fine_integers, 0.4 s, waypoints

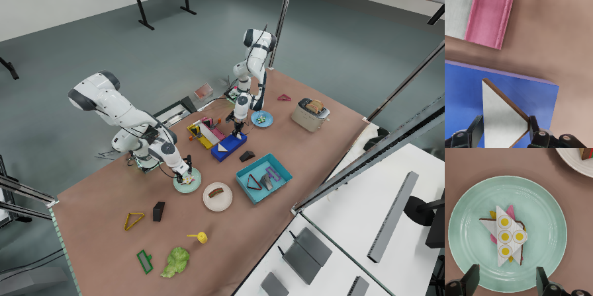R 325 -438 109, 0 0 -100, 83 -56 0, 64. L 325 108 105, -3 -1 -100, -22 97 0, 52. Camera 871 -572 1204, -40 38 -83, 68 73 0
32534,-43772,10941,-27695,-14804,28,6431,32539,10808,10514,3486,-30951,43,5184

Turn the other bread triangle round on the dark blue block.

32542,-43771,10944,-27700,-14802,24,6455,32844,11386,10331,132,-31420,-4,5184
